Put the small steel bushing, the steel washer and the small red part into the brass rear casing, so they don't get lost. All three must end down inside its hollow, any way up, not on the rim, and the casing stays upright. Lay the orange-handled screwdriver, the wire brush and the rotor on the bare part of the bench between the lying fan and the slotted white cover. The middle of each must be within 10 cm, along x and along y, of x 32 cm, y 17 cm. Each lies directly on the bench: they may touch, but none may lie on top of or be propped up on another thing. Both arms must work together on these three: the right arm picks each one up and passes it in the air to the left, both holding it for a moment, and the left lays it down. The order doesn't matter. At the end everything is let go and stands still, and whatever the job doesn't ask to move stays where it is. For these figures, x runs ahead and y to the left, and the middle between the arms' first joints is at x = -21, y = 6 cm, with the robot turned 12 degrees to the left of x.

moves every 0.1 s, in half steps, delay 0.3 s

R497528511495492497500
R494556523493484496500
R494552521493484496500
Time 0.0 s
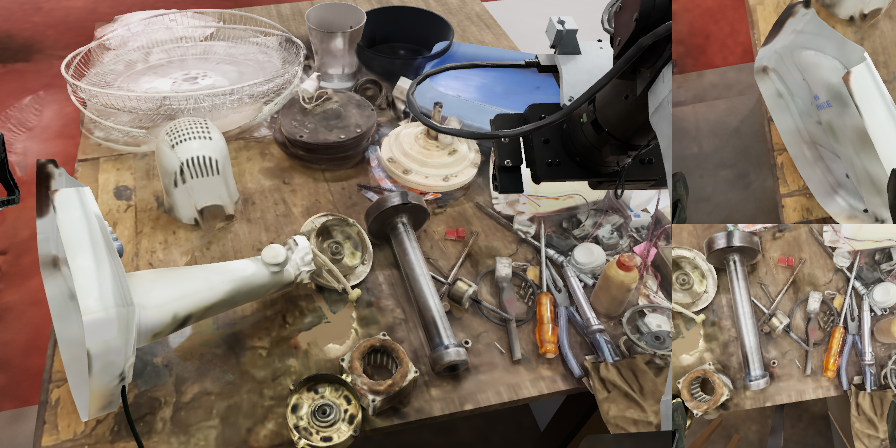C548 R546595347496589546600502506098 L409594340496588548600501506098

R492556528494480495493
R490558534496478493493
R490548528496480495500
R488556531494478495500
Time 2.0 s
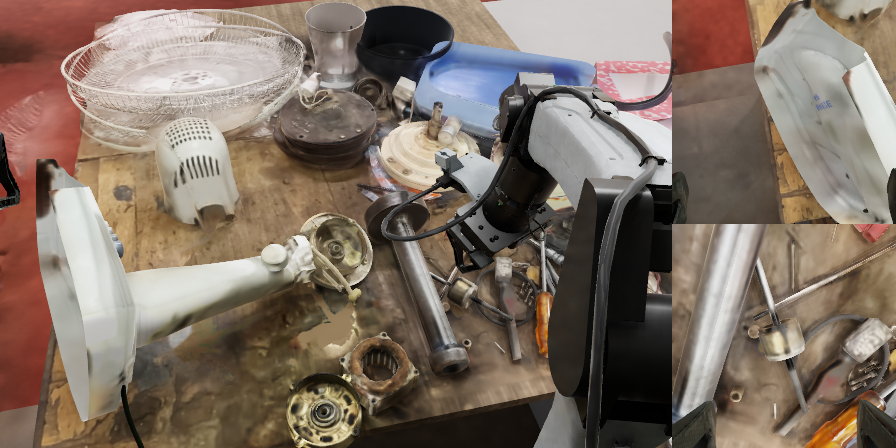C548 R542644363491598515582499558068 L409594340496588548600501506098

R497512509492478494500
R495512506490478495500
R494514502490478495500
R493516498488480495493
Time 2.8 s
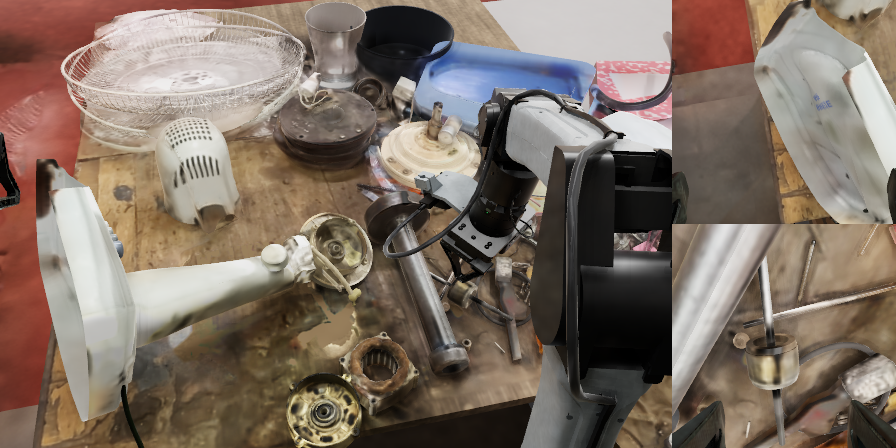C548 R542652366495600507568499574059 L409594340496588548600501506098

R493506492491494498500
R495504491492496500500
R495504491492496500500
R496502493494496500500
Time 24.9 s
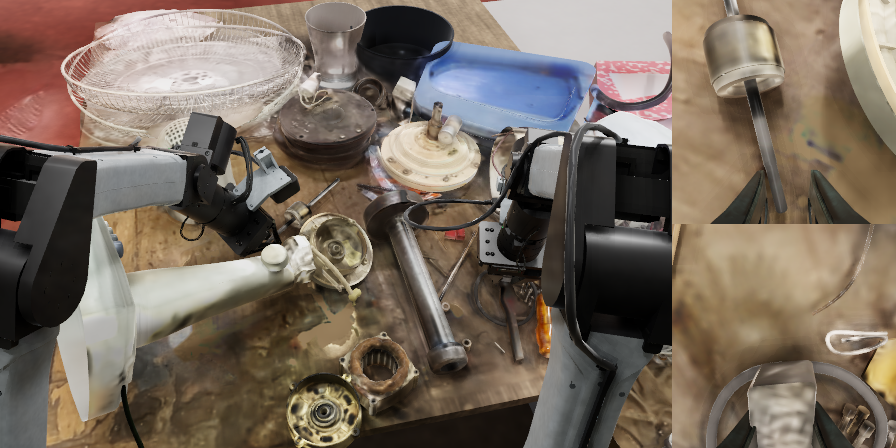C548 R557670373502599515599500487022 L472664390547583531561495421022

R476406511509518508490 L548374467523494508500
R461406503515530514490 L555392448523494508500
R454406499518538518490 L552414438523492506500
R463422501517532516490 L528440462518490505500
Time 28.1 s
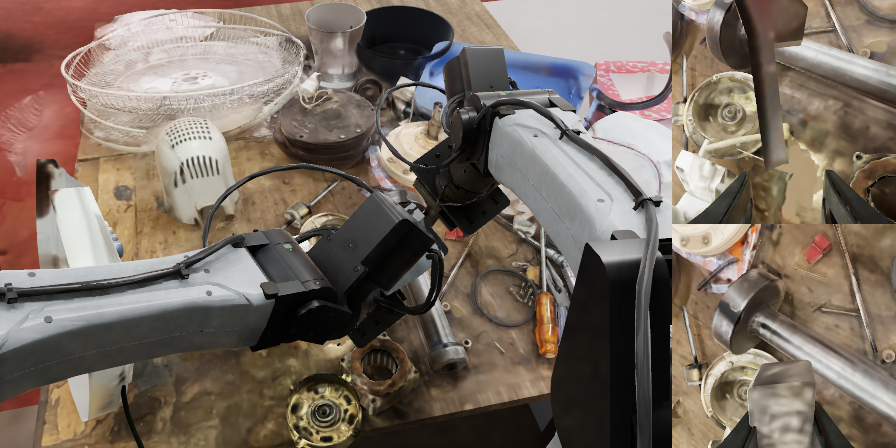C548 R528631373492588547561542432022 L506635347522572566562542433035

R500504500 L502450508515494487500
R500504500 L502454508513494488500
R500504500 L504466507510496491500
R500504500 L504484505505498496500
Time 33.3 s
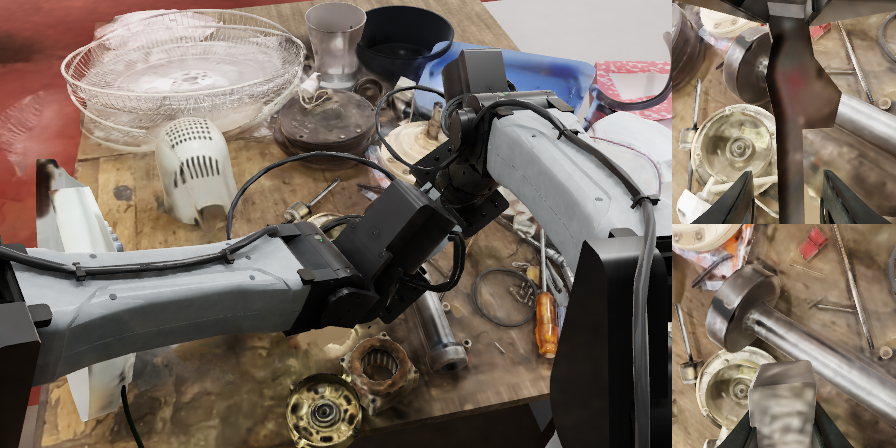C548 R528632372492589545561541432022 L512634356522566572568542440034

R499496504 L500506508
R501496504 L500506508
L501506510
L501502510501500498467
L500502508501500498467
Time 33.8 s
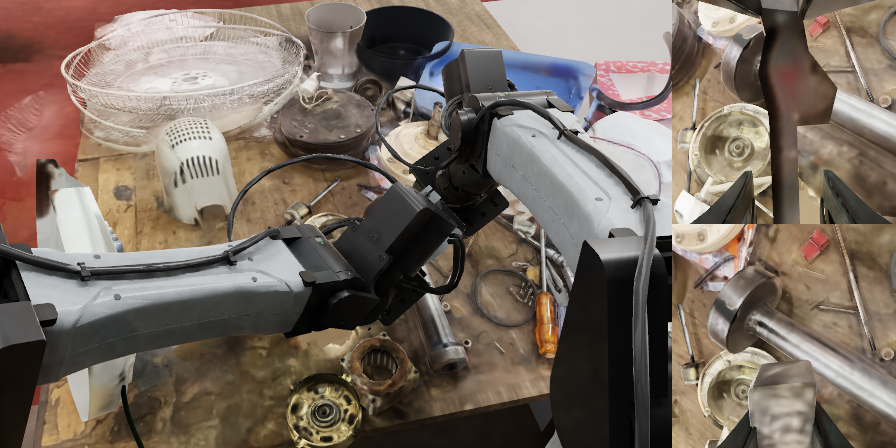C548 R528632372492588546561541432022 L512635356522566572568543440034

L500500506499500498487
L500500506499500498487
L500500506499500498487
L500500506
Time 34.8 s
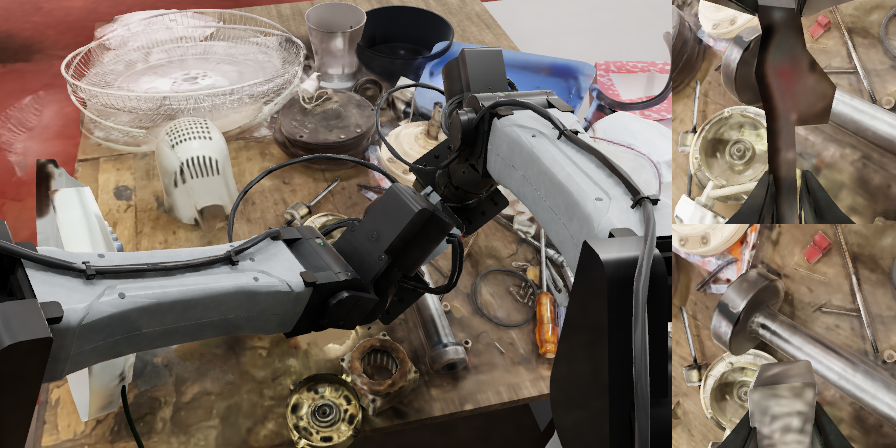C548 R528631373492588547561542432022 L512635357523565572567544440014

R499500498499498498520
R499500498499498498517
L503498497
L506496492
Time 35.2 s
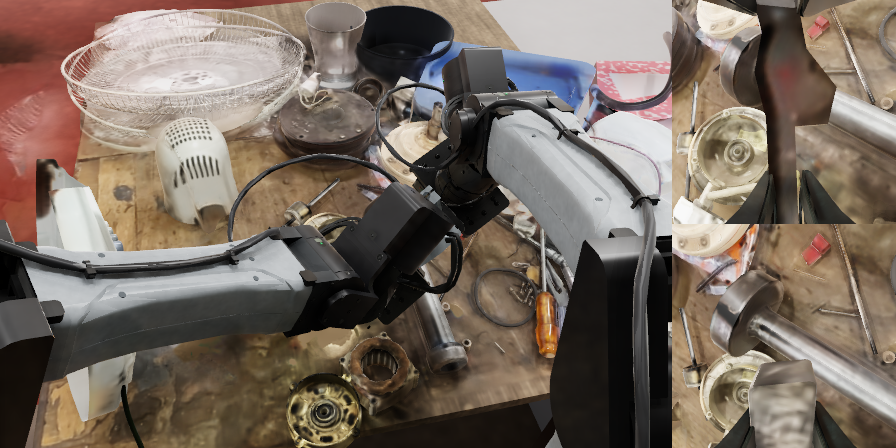C548 R528631373492588547561541432032 L512636357523566572567543439014

L506496492
L505496494
L503496497
R504474484 L501496498
R508448470
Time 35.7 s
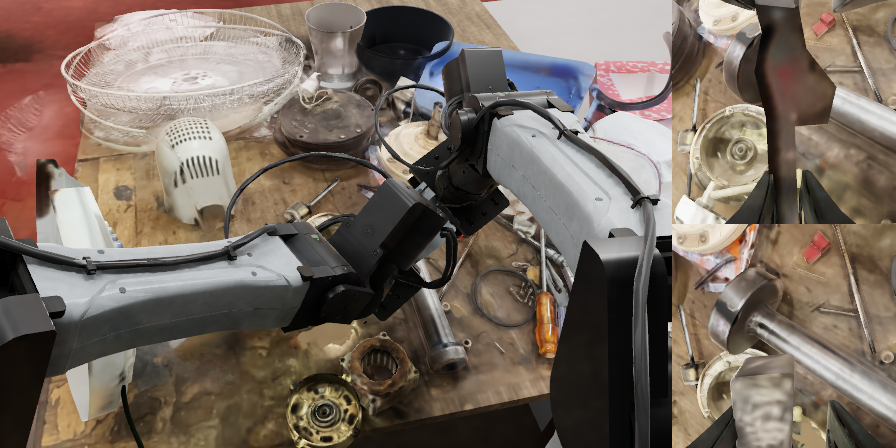C548 R528631373492588546562541433041 L511636358522566572568542440014

R531456464498496499500 L485492525498498499490
R554474465495490497500 L467488552494498495490
R551500470493488496500 L471488550494498495490
R551526476486484496500 L463482565494500495490
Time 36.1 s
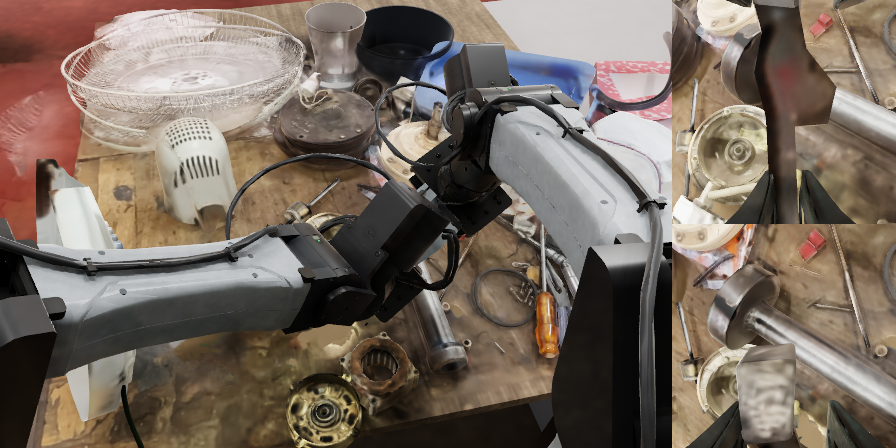C548 R528628371492588546562540433041 L511636358523566572568542440014

R545536482486478494500 L472480567494504495490
R537538485486478496500 L480482558494506495490
R544550487484478494500 L471488563493506496490
R545558489481476493500 L467492564491506497490
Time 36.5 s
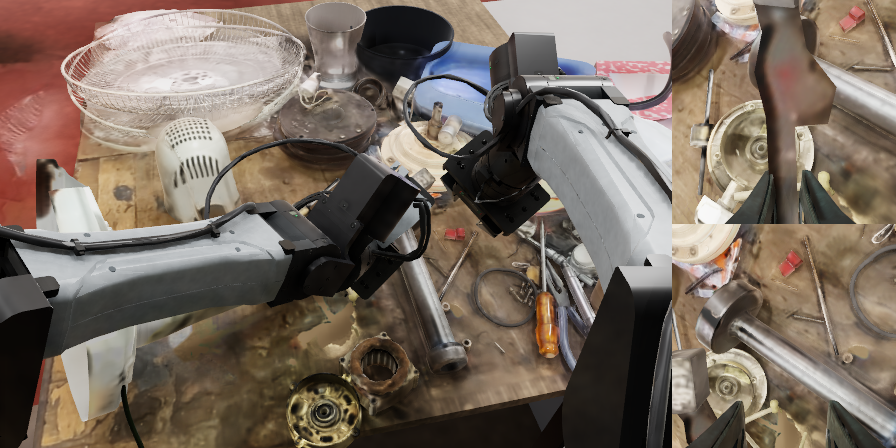C548 R537626367492589544565538435041 L505636366521567571571539442014

R536554489482480495500 L474492554493508496490
R538558487482478495500 L469494557493506496490
R540558486482476495500 L467496558490508495490
R532548488484480496500 L479494548493508496490
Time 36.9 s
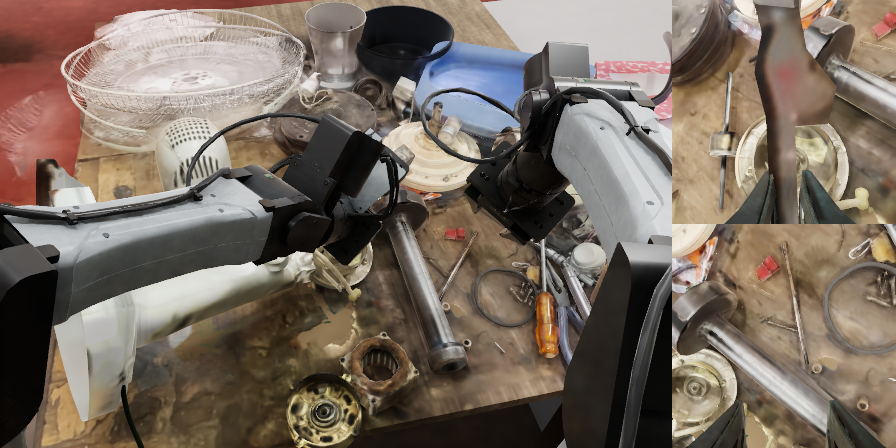C548 R545630366492592539572532439041 L499635376522569569574534442014

R534552488482478497500 L471498550493508496490
R534554488482476497500 L467504552490508495490
R540556488480474496500 L463510557489508493490
R545556489479472494500 L452516563489506493490
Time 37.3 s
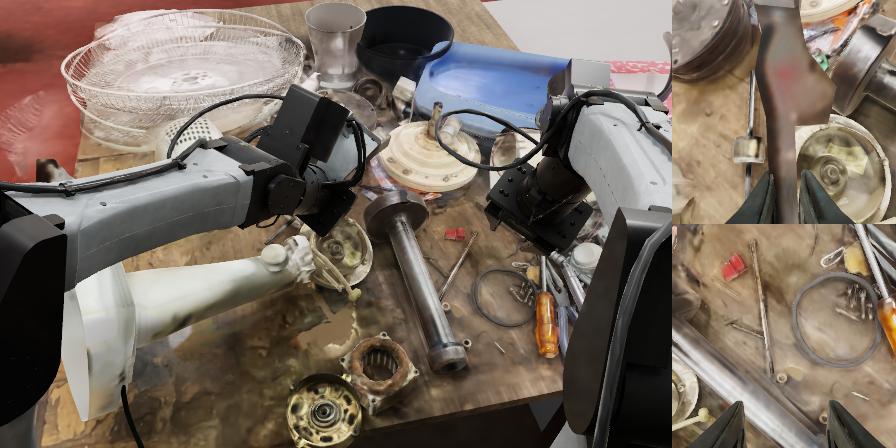C548 R551636365492594532579526444041 L493635385523571567575531442014

R541552490479470494505 L453522552489506493490
R540550488479470492505 L459524546489508493490
R538548487479472492500 L465526538489508493490
R537546483478472490500 L468528533491508490490
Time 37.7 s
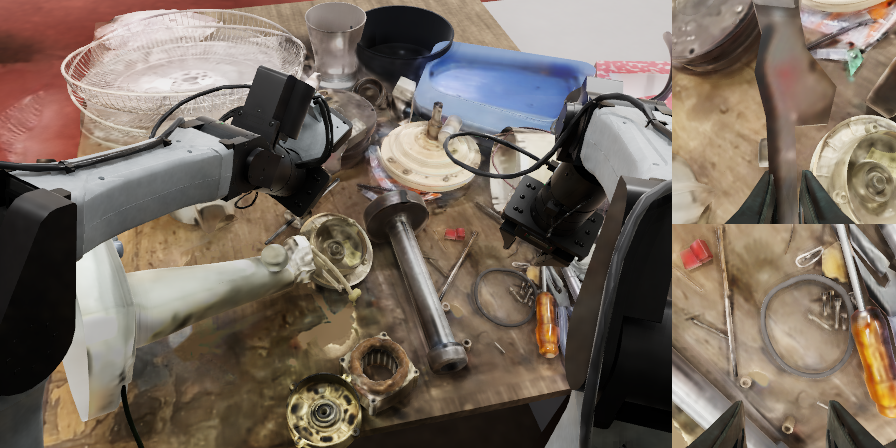C548 R557643364491597523585519452042 L485638394524574563577525442014

R535544483476472490500 L468530526491508490490
R534542481476472490500 L471532523491508490490
R532542482474474491500 L475532520493506490490
R529540479474474491500 L478532517493506490490
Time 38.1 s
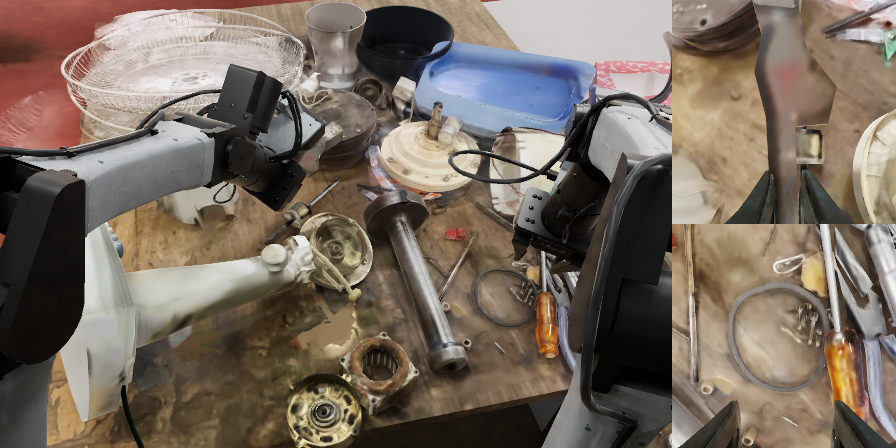C548 R562648364493599515592512463045 L477645399525577559578519441014

R527536477475478493500 L482528516495506489490
R523534479477480494500 L483530512495506489490
R520532477482486497500 L486532508493506490490
R516528478485492498500 L487534504493506490490
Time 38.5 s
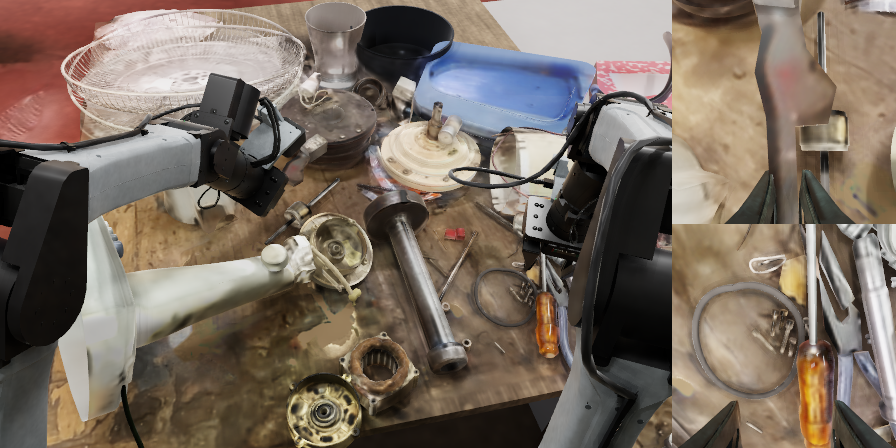C548 R566652364497600507597505475045 L472651401527580554580513441014

R513524479487498500500 L492528500493506492490
R509524481488500502500 L494526500493506492490
R505524482489500503500 L493524498493504492490
R505522482489502503500 L493524498493504492490
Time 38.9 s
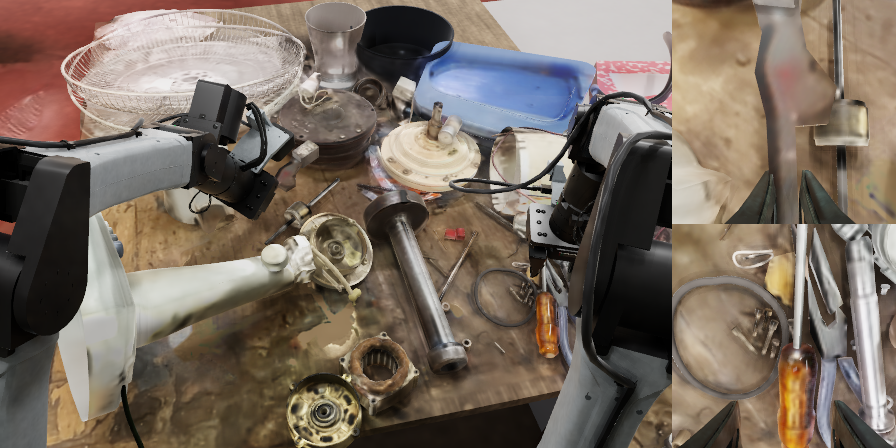C548 R568654364500600503598501482045 L469656402529581551581508441014

R505522482489502503500 L491526497491504492490
R503522482490502503500 L493526496491504492490
R504518484490502503500 L493524496493504492490
R501512489494500502500 L494522495494504493490
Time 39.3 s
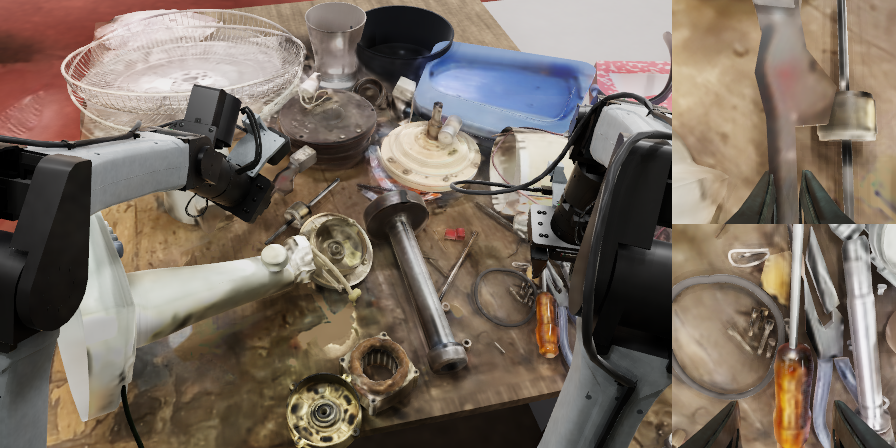C548 R569654363500600502599500483045 L468658402531581549581505441014

R500506492 L494520495496504493490
R498504494 L495518497496504495490
R499502496 L497516497496504495490
R499502496 L498512499496504495490
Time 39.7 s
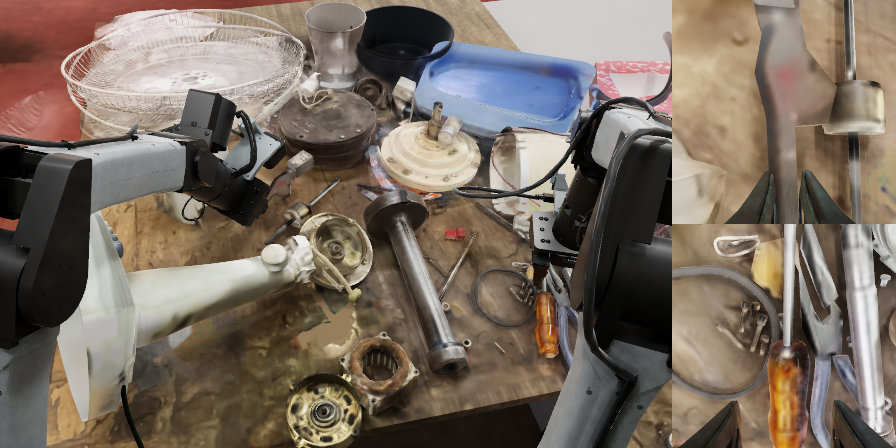C548 R569656362499600499598501482045 L467660401532582548581503441014

R499502496 L498510499498504494490
R499502496 L498510499498504494490
L498512499
L498510499
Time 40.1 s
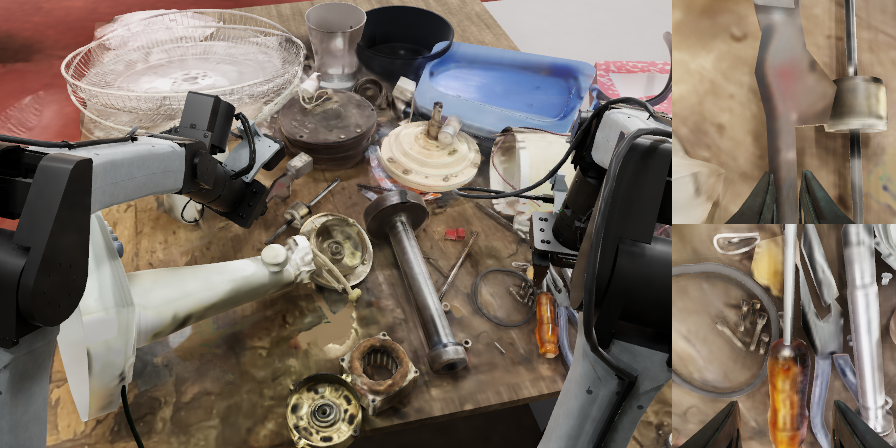C548 R569657362499600499598501482045 L467661401533582547581502441014

L500506500
L504502499
L502500499
hold
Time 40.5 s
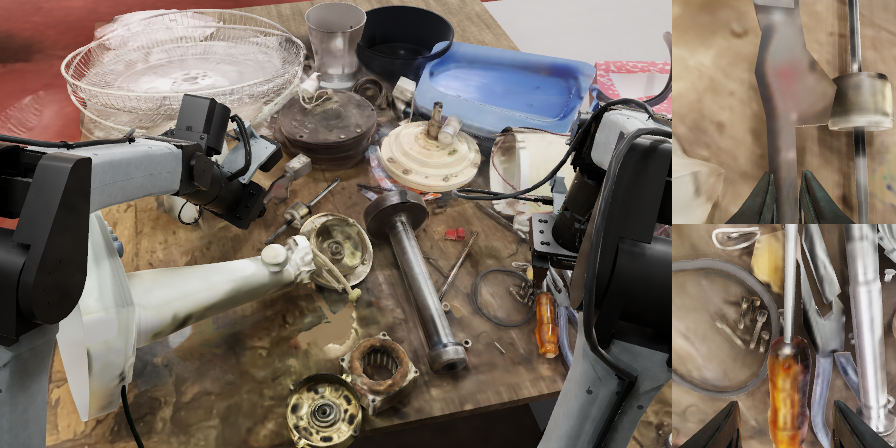C548 R569657361499600498598501482045 L466662401535581547581500441014

hold
hold
hold
R502520499 L496520501499498502490
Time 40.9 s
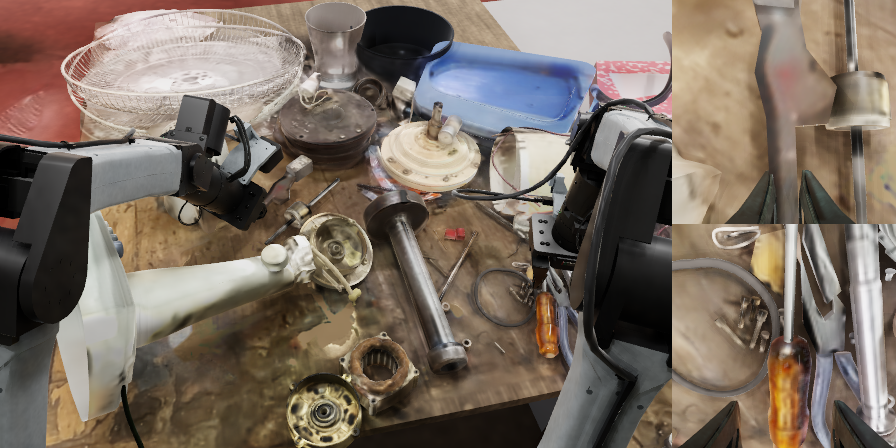C548 R569657361499600498598501482045 L466662401536581546580499440014

R503542497504500499500 L492540502499496502490
R504552501 L490546503
R507548508506500498500 L490546501
R508538520508500498500 L491522505
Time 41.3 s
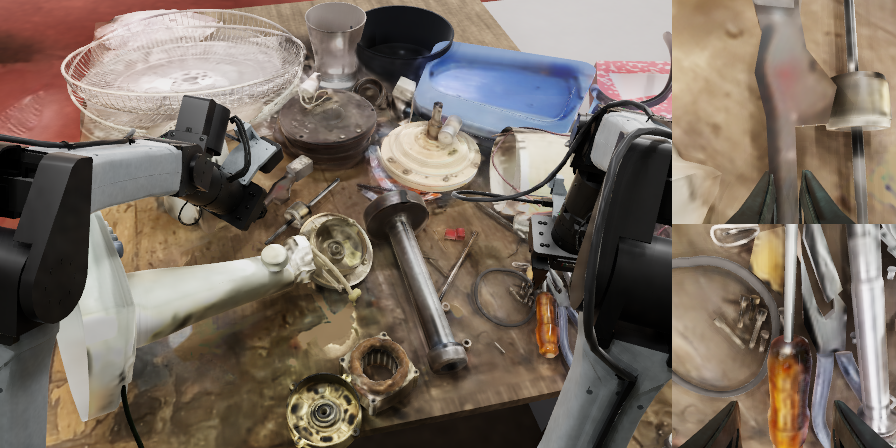C548 R569659360498600497598501482045 L466663401536581546580499440014

R506538519508500498500 L496504507
R504528513 L497494509504496501516
R503518511 L496494507504496501516
R504508513 L495496506502496501513
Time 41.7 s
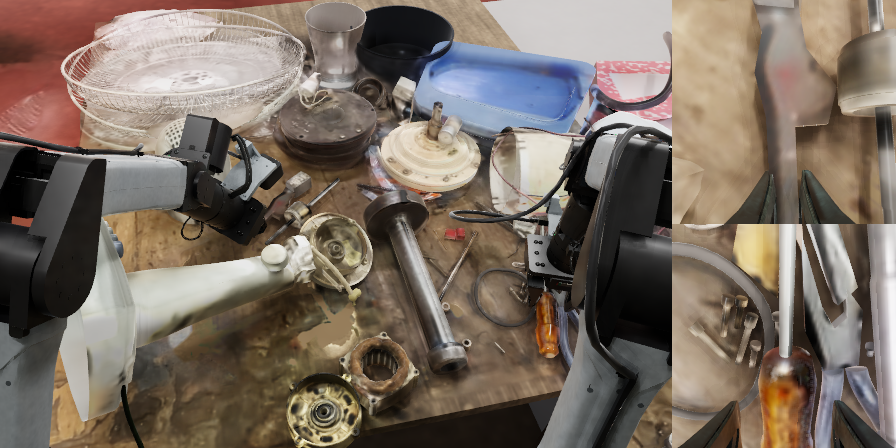C548 R569665359498600497598501482045 L466670400535582545580498440014

R503506511 L494498502
R503506510 L494498502
R502506508 L496498501
R502506506502500499460 L496498501
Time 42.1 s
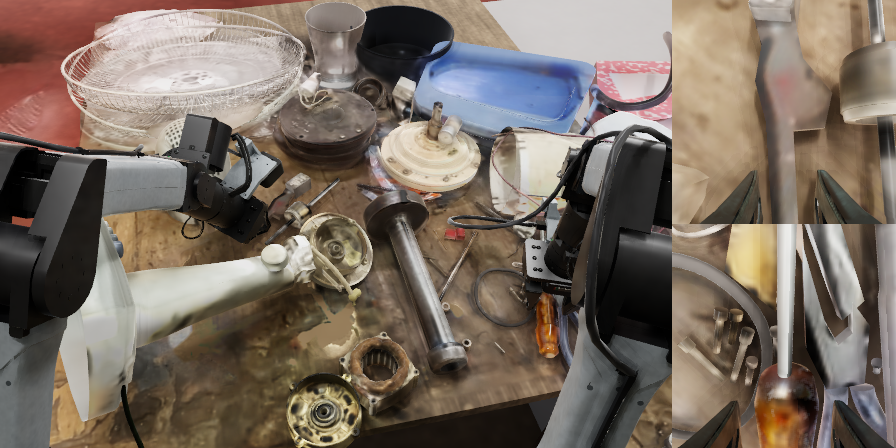C548 R569667360499600499598501482045 L466669401535581546580499440028

R500504506502500499460
R499504504500500500472
R499502504500500500472
R499502504500500500472
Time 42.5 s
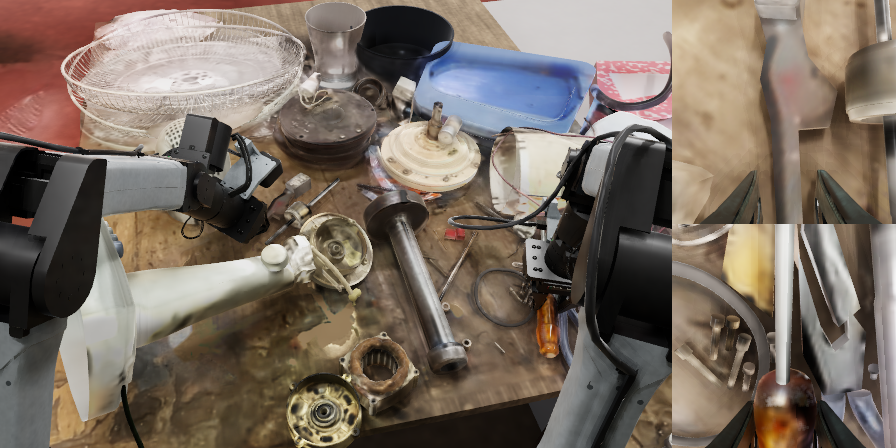C548 R570668360499600499598500482029 L465669402534582547581500441028

R499502504 L498468494
R499502502 L497438490
L497436490
L509406487501500498500
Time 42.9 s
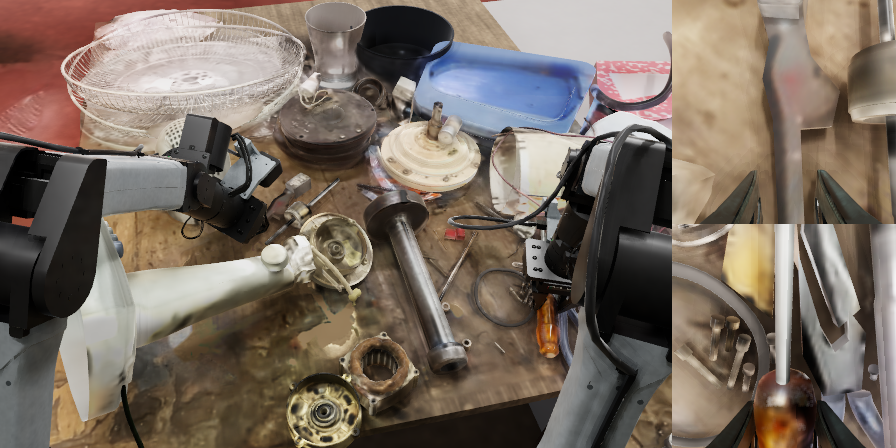C548 R570668360499600499598500482029 L465670402534582547581500441028

L518390484501502496500
L521400487
R498484486 L534402479496504495500
R495466470 L548408465492506494500
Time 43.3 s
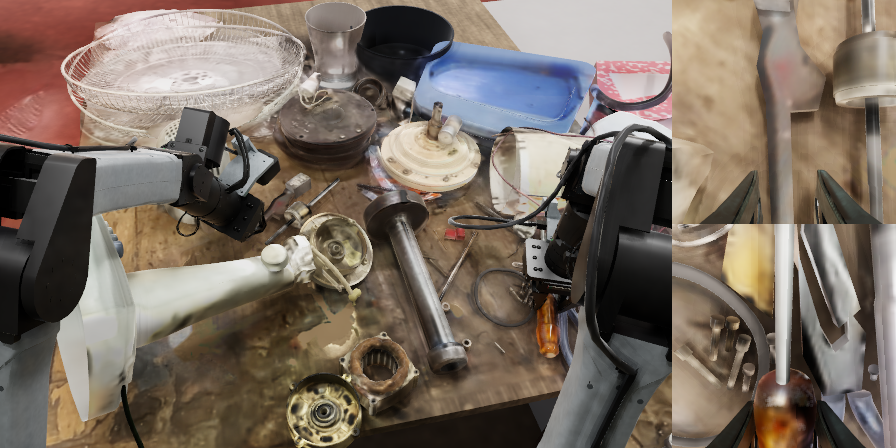C548 R570668360499600499598500482029 L464665399533584544581498442028

R484452448 L560414455488506493506
R474438426502500501490 L560414451488508493506
R473432425 L549422460489506493500
R462420444515504514490 L546424459487506491500
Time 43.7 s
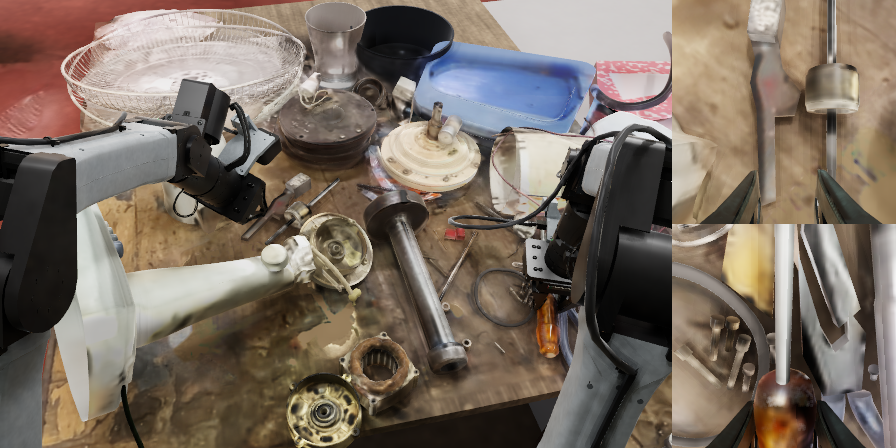C548 R569668360499600499598500482029 L467655396534585541581496442030

R448420459523506527490 L549426454484506490500
R453438468518506526490 L542436460489506491500
R436438475520506532490 L547438456489506491505
R424436483524508537490 L548438452487506491505
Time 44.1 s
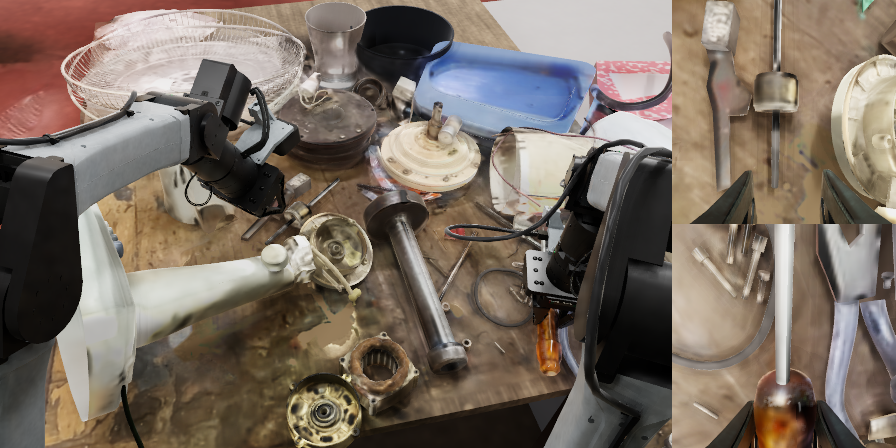C548 R565662350497600500598503481029 L474648392535587535580491441034

R435444484519508530490 L541440463491506492500
R429438499521510534490 L545438461491506490500
R421438515524510539490 L545446455486506489500
R433448512521508534490 L537452462489506491500
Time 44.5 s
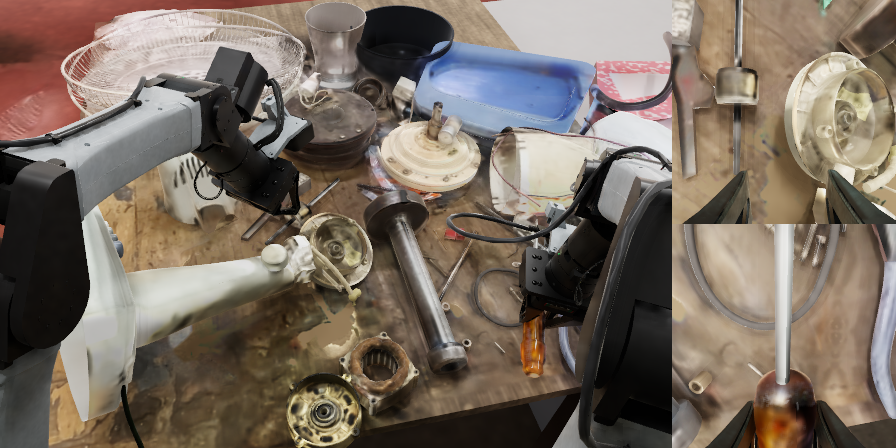C548 R558656347483598509596518479029 L479643387537588528579486441038

R425446523523508535490 L541452463487506491505
R419442535528510538490 L542458458484506490505
R432446531526508532490 L535466464487506491500
R428442538529508535490 L538478461483508493500
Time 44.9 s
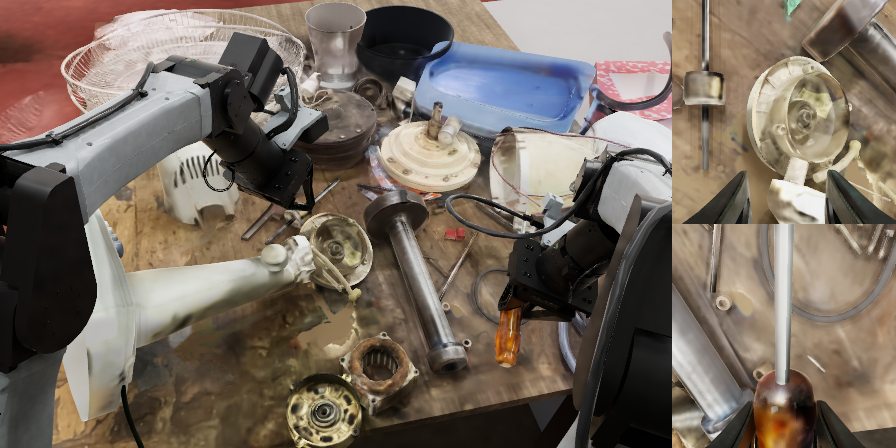C548 R551652349470594516591533476029 L484638383540589524578481441039

R426438547532510538490 L538484459479508494500
R436444538529508533490 L534484467484506494500
R432438544532508536490 L535488464481506493505
R430434552533510540490 L534492460477508494505
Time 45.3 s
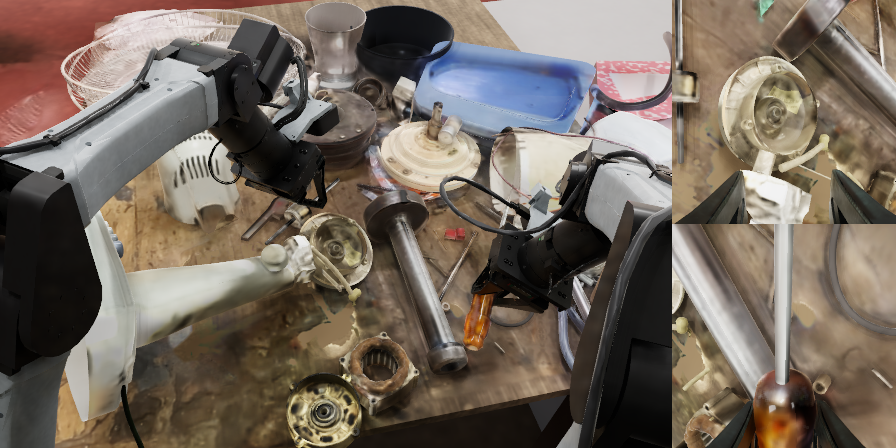C548 R542649354458587524584547474029 L488633379542589519577476440042

R440436543531506533490 L530494468481506493500
R436432551534506536490 L530494468479508494500
R432428558537508539490 L528494462477508494500
R443434546533506534490 L527494471481508493500
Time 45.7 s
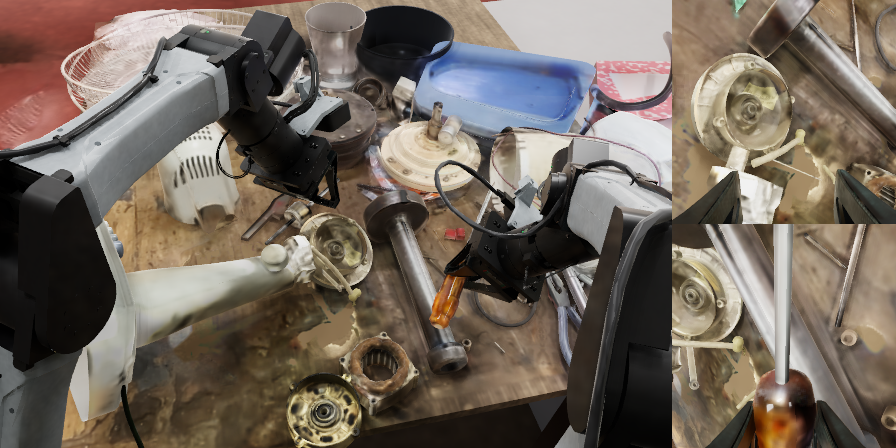C548 R534647360447578534575561474029 L492631377544589514576472441047

R438428552536506535490 L526496467482508495505
R441424555536508537490 L525498465482506495505
R444426550535506533490 L524496470484506494500
R449426547532504530490 L523498472486506496500
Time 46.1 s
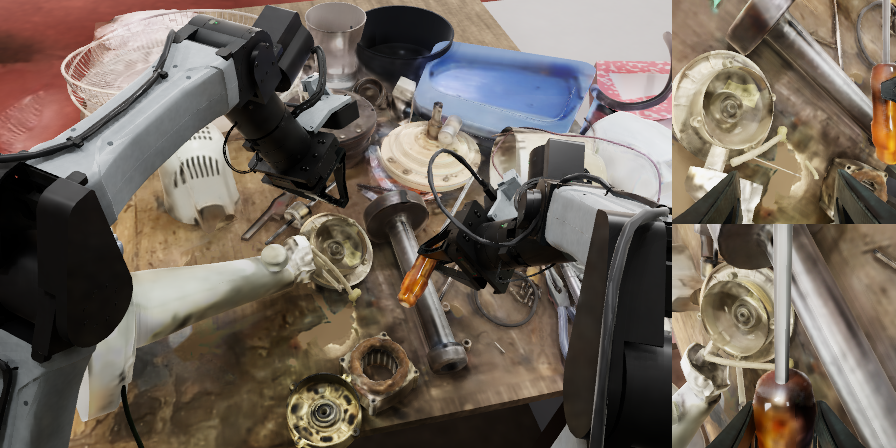C548 R526645366439567543564573476029 L494629375546588508574467442048

R458428546530502524490 L520498477488506495500
R462436539527500521490 L519498480491504497500
R464446532525498520490 L517498480493504496500
R469454522520498517490 L518498482493504496500
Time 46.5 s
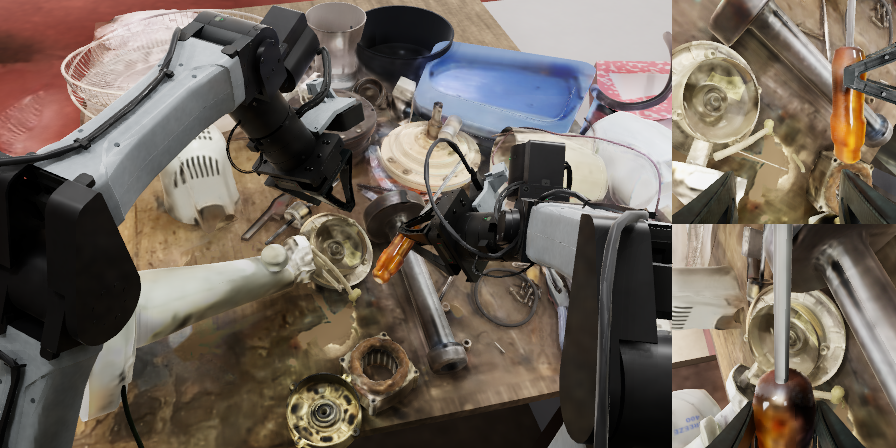C548 R519642372434555552553582479029 L496629373547588504573464443051

R475456516519498513490 L516498483495506497500
R479454513517496509490 L514498483495506497500
R479456513516496506490 L514498483495506497500
R477458513514494504490 L514498485495504497500
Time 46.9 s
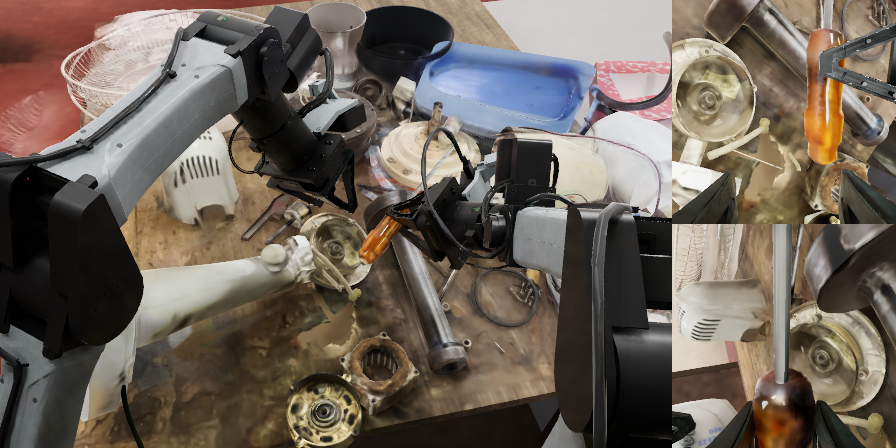C548 R516640377432548556546587482029 L496629372547588503573463443051

R475456516516494504490 L513498488495504497500
R480452516516496504490 L508498493
R486448517520496502490 L503500497
R491446517519498501490
